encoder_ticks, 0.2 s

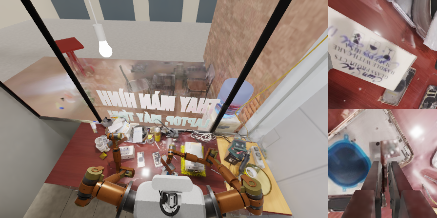R joints 150 -98 -146 -79 58 98 -48, 264 15 49, -9 10 -99, 76 65 -1, 4. L joints 51 105 -105 -118 14 135 -36, 422 451 209, 26 -2 -97, 61 -77 18, 84. Camera -105 32 1312, 67 3 -74, 5 -100 1
3757,938,384,1147,2707,3167,1504,4,2629,3247,853,710,2207,3589,1635,84

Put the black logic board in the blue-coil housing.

3762,918,351,1130,2725,3166,1479,0,2629,3247,853,710,2207,3589,1635,83
